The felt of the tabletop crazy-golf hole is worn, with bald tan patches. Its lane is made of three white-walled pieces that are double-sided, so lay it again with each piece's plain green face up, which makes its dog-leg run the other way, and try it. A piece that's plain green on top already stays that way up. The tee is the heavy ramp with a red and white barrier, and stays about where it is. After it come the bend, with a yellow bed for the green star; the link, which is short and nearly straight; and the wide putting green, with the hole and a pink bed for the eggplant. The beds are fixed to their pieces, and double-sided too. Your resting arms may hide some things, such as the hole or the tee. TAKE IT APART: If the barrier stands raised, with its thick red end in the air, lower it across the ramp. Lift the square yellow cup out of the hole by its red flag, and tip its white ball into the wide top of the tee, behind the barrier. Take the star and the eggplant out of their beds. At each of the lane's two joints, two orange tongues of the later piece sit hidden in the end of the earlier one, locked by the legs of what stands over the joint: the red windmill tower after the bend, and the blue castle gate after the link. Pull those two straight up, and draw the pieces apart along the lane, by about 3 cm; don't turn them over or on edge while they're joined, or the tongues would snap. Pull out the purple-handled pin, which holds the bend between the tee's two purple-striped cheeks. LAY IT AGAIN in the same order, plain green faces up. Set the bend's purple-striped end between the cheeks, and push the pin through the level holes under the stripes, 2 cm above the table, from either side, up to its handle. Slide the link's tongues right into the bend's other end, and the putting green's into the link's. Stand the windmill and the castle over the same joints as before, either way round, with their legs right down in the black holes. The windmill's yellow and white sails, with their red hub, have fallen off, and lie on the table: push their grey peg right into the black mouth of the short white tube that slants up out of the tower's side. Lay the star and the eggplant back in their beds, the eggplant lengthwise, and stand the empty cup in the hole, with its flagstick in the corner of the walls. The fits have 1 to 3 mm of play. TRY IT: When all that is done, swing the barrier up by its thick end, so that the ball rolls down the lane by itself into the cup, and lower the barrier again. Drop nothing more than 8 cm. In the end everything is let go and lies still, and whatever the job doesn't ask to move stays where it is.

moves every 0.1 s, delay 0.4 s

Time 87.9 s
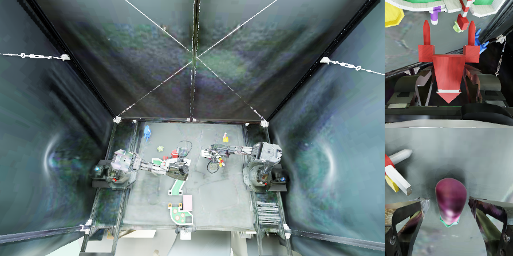C564 R541806342502600508600498498049 L475768335467561572408462490041

R470475477501505503500 L488503532482497496490
R470483475501504502500 L491503525486498496490
R470488474501504501500 L492504524487498494490
R468491472501505501500 L491505525487498493490
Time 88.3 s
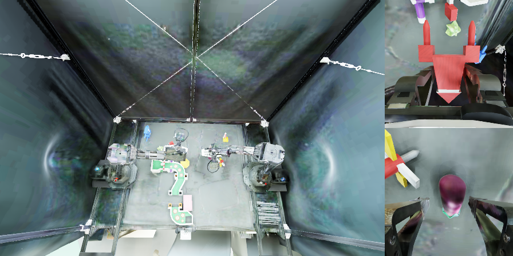C564 R541800341503600508600497496049 L469767347461576551410457496041

R468492472502505501500 L491505527487498493490
R467492471502505501500 L490507530488498492490
R466492470502506502500 L490508531488498490490
R467492471501506502500 L491509530489498489490
